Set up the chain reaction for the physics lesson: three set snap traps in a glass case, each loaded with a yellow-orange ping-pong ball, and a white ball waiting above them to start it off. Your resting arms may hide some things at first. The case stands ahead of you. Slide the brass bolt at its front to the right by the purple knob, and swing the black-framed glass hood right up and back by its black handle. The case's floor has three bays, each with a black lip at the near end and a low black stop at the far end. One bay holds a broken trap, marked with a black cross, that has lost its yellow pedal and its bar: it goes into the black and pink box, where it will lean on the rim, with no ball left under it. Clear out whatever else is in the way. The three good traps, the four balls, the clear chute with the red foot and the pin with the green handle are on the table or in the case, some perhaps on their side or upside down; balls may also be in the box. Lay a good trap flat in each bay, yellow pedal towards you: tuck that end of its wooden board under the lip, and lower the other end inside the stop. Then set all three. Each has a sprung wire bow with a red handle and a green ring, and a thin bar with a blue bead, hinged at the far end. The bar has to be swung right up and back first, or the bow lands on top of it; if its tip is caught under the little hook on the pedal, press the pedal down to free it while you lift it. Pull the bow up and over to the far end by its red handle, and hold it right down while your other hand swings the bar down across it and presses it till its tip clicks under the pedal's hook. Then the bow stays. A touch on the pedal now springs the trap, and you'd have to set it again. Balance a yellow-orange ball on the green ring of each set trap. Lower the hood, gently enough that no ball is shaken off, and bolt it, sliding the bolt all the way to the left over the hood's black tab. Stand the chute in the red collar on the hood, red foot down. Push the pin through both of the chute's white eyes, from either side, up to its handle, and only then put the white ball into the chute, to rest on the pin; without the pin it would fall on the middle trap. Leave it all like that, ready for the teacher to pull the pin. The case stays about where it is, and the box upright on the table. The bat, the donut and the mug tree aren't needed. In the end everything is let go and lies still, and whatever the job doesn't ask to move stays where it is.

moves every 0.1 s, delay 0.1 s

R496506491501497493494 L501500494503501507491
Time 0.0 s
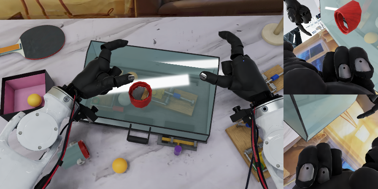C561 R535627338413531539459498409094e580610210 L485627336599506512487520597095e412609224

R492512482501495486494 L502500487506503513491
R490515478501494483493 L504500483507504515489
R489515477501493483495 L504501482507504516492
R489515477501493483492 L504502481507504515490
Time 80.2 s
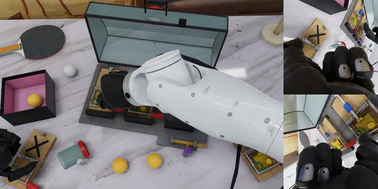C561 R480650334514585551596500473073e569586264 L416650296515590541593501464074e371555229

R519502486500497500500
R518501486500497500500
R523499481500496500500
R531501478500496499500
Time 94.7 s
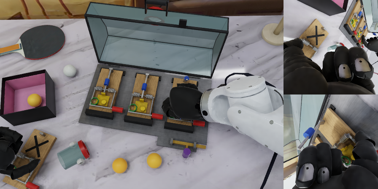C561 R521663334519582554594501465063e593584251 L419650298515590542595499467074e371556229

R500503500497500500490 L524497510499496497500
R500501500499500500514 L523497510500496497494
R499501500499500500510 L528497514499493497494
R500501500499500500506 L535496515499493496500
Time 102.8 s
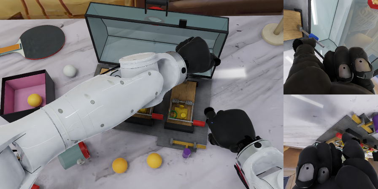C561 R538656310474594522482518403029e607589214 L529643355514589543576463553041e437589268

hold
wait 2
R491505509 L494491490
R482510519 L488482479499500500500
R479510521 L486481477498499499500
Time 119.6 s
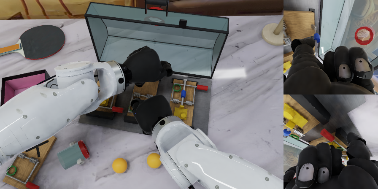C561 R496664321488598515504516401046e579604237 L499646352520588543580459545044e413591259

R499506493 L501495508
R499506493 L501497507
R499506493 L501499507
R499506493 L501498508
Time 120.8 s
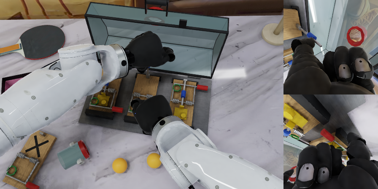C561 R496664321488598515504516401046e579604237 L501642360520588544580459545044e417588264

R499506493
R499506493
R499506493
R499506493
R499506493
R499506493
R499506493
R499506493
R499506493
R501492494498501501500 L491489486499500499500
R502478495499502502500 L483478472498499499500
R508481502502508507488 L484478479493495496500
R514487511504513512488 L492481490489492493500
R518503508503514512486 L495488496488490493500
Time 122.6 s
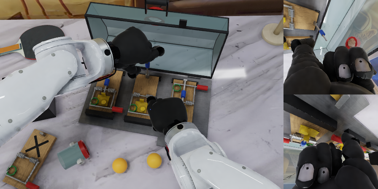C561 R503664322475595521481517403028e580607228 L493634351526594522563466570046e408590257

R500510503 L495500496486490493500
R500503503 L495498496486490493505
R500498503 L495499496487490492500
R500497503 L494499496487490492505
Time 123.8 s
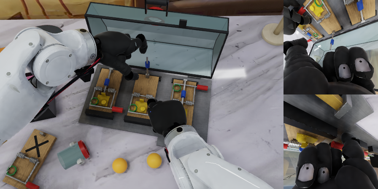C561 R503667322475594522480517403028e578608228 L486633346554582483520507598065e410594254

L494501496486490493500
L494508496486490493505
L494511496486490492500
L495518496490493495500
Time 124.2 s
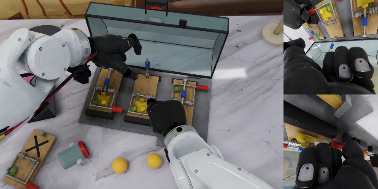C561 R503667322475594522480517404028e578608228 L484635344565572476507525596071e412596253

L497520499496497498500
L499519499498498499500
L499516499
L500513498498499499500
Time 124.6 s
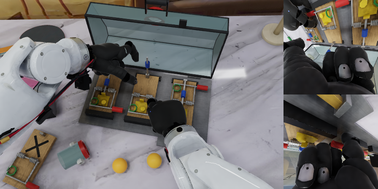C561 R503667322475594522480517404028e578608228 L483642344569568475503531595071e413597252

L500510499
L500509499
L500508499498499499500
L500508498
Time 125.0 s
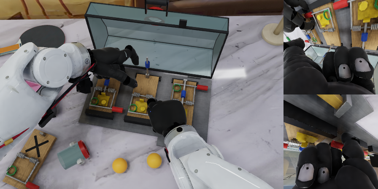C561 R503667322475594522480517404028e578608228 L483645344570567475503533594071e414598252

R498500501500500500487 L500505499
R497501501500500500487 L500502499
R497501500500500500483
R498501499500499500487
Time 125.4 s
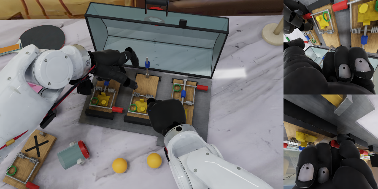C561 R503667323475594522480517404012e578608228 L483647344570567474502534594071e415598252

R499501499500499500493
R499501499500500500494
R499501499500500500494
hold
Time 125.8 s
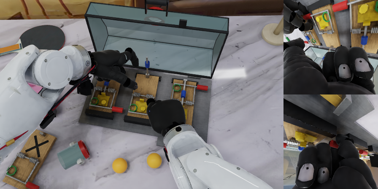C561 R503667323475594522480518404010e578608228 L483647344570566474502534594071e415598252

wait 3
R499490502
R499479505
R500473511
R502473516
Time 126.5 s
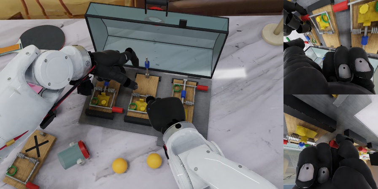C561 R502663323475594521481517403010e579607229 L483647344570566474502534594071e415598252

R503475521
R505478525
R506483529
R506490529
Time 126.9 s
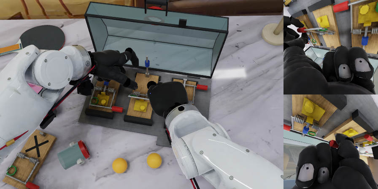C561 R504655331474594522481518403009e579605234 L483647344570566474502534594071e415598252

R506498527
R506503526
R505509525
R505514523
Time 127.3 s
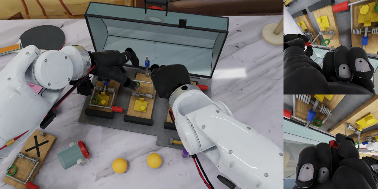C561 R506653342474594523481519404009e577604239 L483647344570566474502534594071e415598252

R505519519
R504522516
R503524511
R502523508
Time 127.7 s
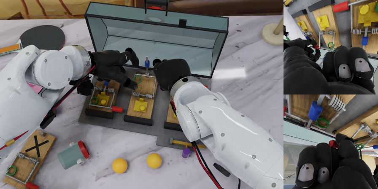C561 R507660350474594523481519404009e571604243 L483647344570566474502534594071e415598252

R502521504
R501518502
R501511500 L503507507505499500500
R501504500 L507514515511499500500
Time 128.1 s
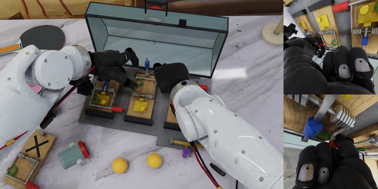C561 R508667352475594523481518404009e567604245 L483647345570567476502532595071e415598252

L512516514508500501500
L514512513504500501500
L518503508
L520499499
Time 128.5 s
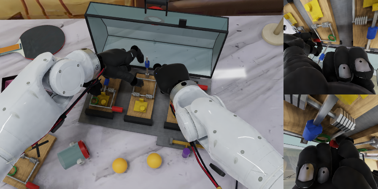C561 R508668352475594523481518404009e567604245 L488652350570569483501522597071e419599253

L512498488
L504497479
L497503475
L496505475
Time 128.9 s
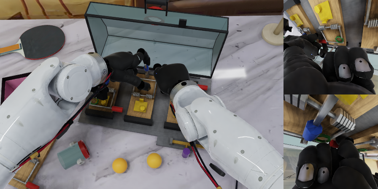C561 R508668352475594523481518404009e567604245 L491651345570569484501522598071e419601250

L496508477
L497510481
L498509486
L499508490
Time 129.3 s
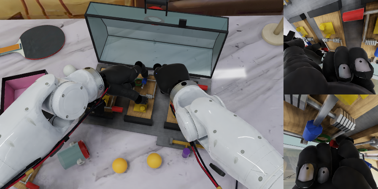C561 R508668352475594522481518404009e567604245 L490654337570569483501522598071e414603243

L499508493
L499508494
L499507494
L500504496
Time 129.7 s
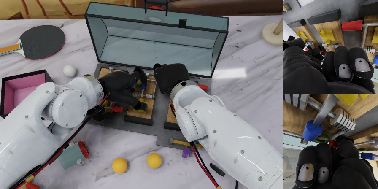C561 R508668352475594522481518404009e567604245 L489657334570569484501522598071e413604241

L500505496
L500506496
L500508495
L500505497
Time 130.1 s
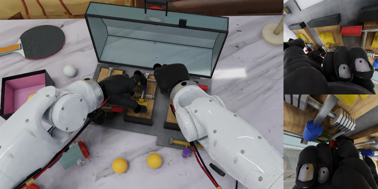C561 R508668352475594522481518404009e567604245 L489658333570569484501522598071e413605240

L499503499
L499502499
L500502499
L500502499
L500502499
L500502499
L500502499
L500502499
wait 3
L497491500
L495480500
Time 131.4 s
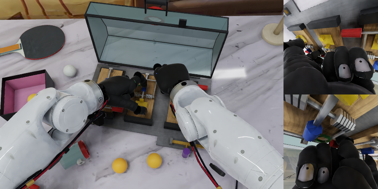C561 R508668352475594522481518404009e567604245 L489659332570569483501522598072e413604240

L491475506504503502500
L490476512509506505500
L489484515512508507496
L491490514514509508500
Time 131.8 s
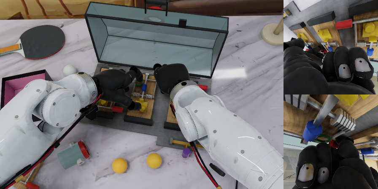C561 R508668352475594522481518404009e567604245 L485652334565574484506516599072e409602241

L490495514514509509500
L490495514513510509500
L490495515513509508494
L489495516513509508494
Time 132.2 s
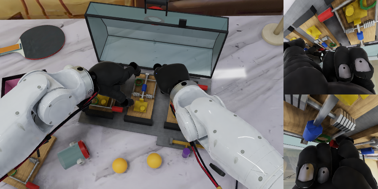C561 R508668352475594522481518404009e567604245 L481651339553584491519498598068e407599244

L490496514513509509495
L490495515513509509500
R500498500 L491495514513510508500
R500495500 L490495515513510508500
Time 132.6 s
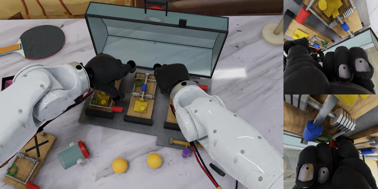C561 R508668352475594522480518404009e567604245 L477651345541591501534484593061e405596247

R500496500500500500523 L490495514513509509494
R500498500500500500523 L490495514513509509494
R501487499500500500512 L490495514513509508495
R503476499 L490495515513509508500
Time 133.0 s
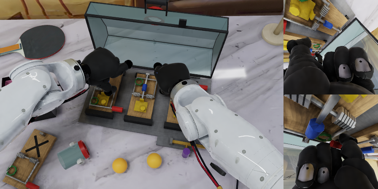C561 R509666351475594522480517403023e568604245 L473651350530594514549472583053e404593250

R491472493501497499506 L490496514513509508500
R480475485500495498506 L490496514512510509500
R481484488500496499500 L494496509507506505500
R479492488500496498508 L496494508506504503494
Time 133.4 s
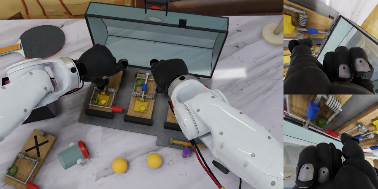C561 R505658348477595520483516403028e572603244 L469651355521594527563466570051e403590253

R474496483500496497508 L495495509509506505494
R466494480500495498500 L493496510509506506500
R465496480500495497507 L493496510508506505500
R466498479500494497507 L494495510509506505500
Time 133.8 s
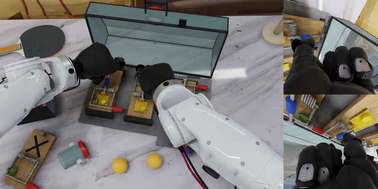C561 R496657342480596518489516402036e570604245 L467651357516592536571464560044e403589255

R466497480500494498500 L494495511509506505500
R467497481500495497507 L499495506505504503500
R466497480500495497507 L501495504
R468496481500495498500 L503495502
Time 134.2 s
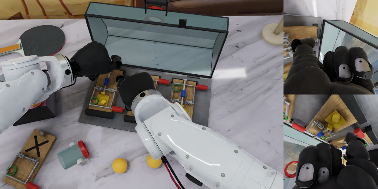C561 R484657334484597516496515401044e565605245 L464651360513589543577464553044e404587256

R479497488500497499500 L503496502
R483497491500497499500 L502496501
R484497492500497498500 L502496501
R484497492500497498500 L502496501
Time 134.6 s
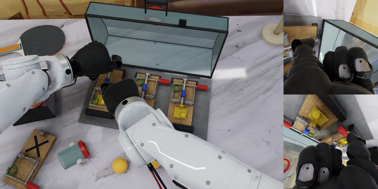C561 R475657329486598514500514401045e561605246 L465651360513589543577463552044e404587256

R487497493 L501497501
R489498494500498499500 L501498501
R490498495
R491498496
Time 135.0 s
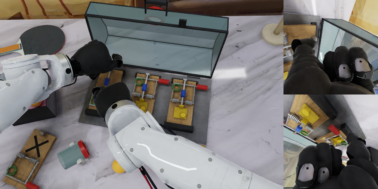C561 R471657326488598513503513401045e558605247 L465650361514589543577463552044e404587257

R492498496501498499500
R492499496
R492498496
R494498498
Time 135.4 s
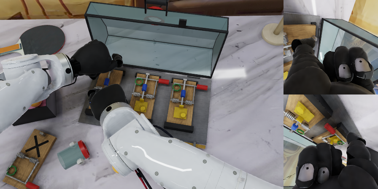C561 R469657325489599513505514401045e557605247 L465650361514589543577463552044e404587257

R497498499
R498498500
R498498500
R498498500
R498498500
R498498500
R498499500
hold
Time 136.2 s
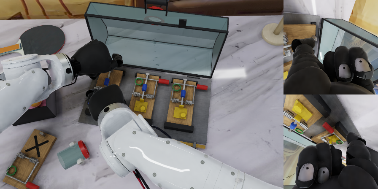C561 R468656325489598513505514401045e556605247 L465650361514589543577463552044e404587257

hold
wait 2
R499511501 L501513501
R498523503 L503526501
R500524500 L503528499
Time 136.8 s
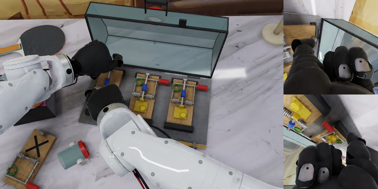C561 R467658326488598515506515401046e555605247 L465653361514589544577462552044e406588257

R501518498 L502523498
R500512499 L502515499
R500512499 L504511498
R501509498 L507506497
